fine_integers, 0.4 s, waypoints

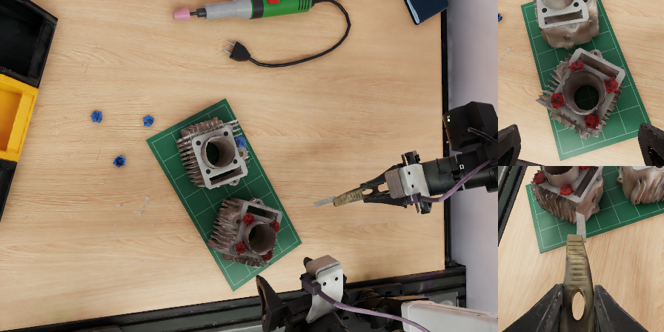R 259 -213 160, -23 64 -74, 97 20 -13, 23. L 137 -42 174, 58 17 -80, 19 -98 -7, 84. Camera 306 207 714, 0 -33 -94, -2 -94 33
25914,-21328,15992,-16003,-18607,-4754,2276,13714,-4249,17437,-28579,-2405,-9430,8352

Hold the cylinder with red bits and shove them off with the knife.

25916,-21328,15973,-15982,-18621,-4757,1248,15271,-4367,15741,-27777,-4492,-10821,8353
